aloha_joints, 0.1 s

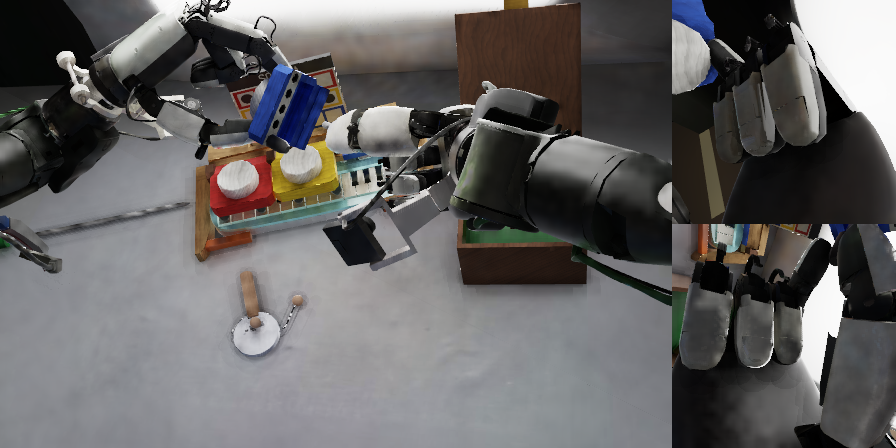R joints -15 -58 52 137 38 -81, 465 -10 217, 56 80 22, -58 19 79, 10, tips 40 92 66, 42 56 72, 22 76 5, 36 77 -8, 48 76 -26. L joints 36 -82 111 30 -75 -10, 510 76 218, -45 -89 -10, 70 -42 58, 42, tips 36 -100 66, 37 -31 69, 23 -70 6, 37 -68 -8, 51 -65 -21. Camera 6 -211 719, 56 29 -77, 20 -96 -22
[0.623, -1.434, 1.946, 0.525, -1.315, -0.172, 0.43, 0.036, -0.100, 0.066, 0.037, -0.031, 0.069, 0.023, -0.070, 0.006, 0.037, -0.068, -0.008, 0.051, -0.065, -0.021, -0.268, -1.017, 0.912, 2.398, 0.663, -1.417, 0.10, 0.040, 0.092, 0.066, 0.042, 0.056, 0.072, 0.022, 0.076, 0.005, 0.036, 0.077, -0.008, 0.048, 0.076, -0.026]

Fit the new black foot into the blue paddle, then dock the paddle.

[0.623, -1.434, 1.946, 0.525, -1.315, -0.172, 0.00, 0.037, -0.101, 0.066, 0.037, -0.031, 0.069, 0.023, -0.070, 0.006, 0.037, -0.068, -0.008, 0.051, -0.065, -0.021, -0.296, -1.014, 0.892, 2.321, 0.612, -1.296, 0.00, 0.040, 0.092, 0.066, 0.042, 0.056, 0.072, 0.022, 0.076, 0.005, 0.036, 0.077, -0.008, 0.048, 0.076, -0.026]
